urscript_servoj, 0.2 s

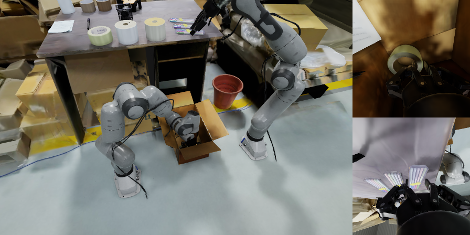R joints 30 -11 12 -68 18 93 -20, 331 -57 775, 23 57 -79, -93 37 0, 58. L joints -52 15 -30 -139 -8 145 127, 24 14 48, -24 8 -97, -34 -94 0, 36. Camera -572 286 1195, 62 -18 -76, -27 -96 0
servoj([0.5189, -0.1879, 0.2027, -1.1894, 0.3126, 1.6167, -0.3557]) # right
rq_move(87) # right
servoj([-0.9024, 0.2668, -0.5223, -2.4266, -0.1460, 2.5363, 2.2140]) # left
rq_move(150) # left

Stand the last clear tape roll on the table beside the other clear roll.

rq_move(86) # right
servoj([-0.9127, 0.2731, -0.5156, -2.4228, -0.1244, 2.5373, 2.1913]) # left
rq_move(254) # left
